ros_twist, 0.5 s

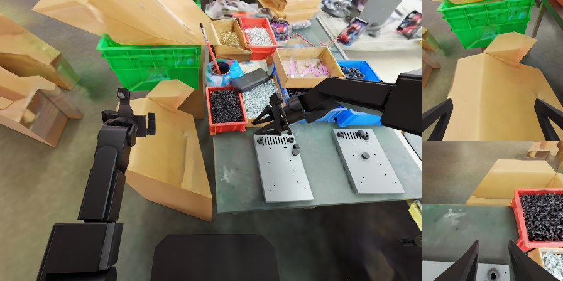R 561 -122 104, -8 83 -55, 100 9 -1, 36. L 600 269 108, 83 9 -55, 3 -99 -12, 99. Base. Camera 218 26 593, 52 0 -86, 0 -100 1

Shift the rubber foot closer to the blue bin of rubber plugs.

right_twist: {linear: {x: 0.003, y: -0.033, z: 0.003}, angular: {x: -0.08, y: 0.03, z: -0.11}}
right_gripper: {position: 0.044}
left_twist: {linear: {x: 0.000, y: 0.000, z: 0.000}, angular: {x: 0.00, y: 0.00, z: 0.00}}
left_gripper: {position: 0.099}
cmd_vel: {linear: {x: 0.000, y: 0.000}, angular: {z: 0.004}}
